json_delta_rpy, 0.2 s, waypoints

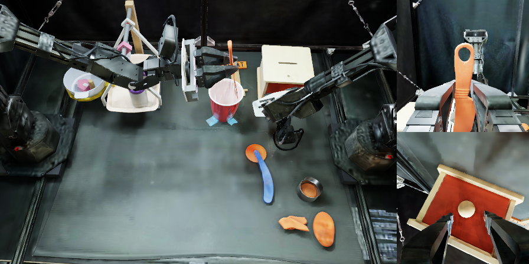R 162 -246 69, 69 -33 -65, 5 91 -41, 39. L 48 -64 320, 4 -98 19, -100 -4 1, 19. Camera -427 -3 812, 52 1 -85, 3 -100 0

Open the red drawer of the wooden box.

{"right": {"position": {"x": 8.2, "y": -4.9, "z": -7.3}, "rotation": {"roll": 0.0, "pitch": 0.0, "yaw": 0.6}, "grip": 0.64}, "left": {"position": {"x": 0.2, "y": -0.2, "z": 0.2}, "rotation": {"roll": 0.0, "pitch": -0.1, "yaw": 0.1}, "grip": 0.00}}
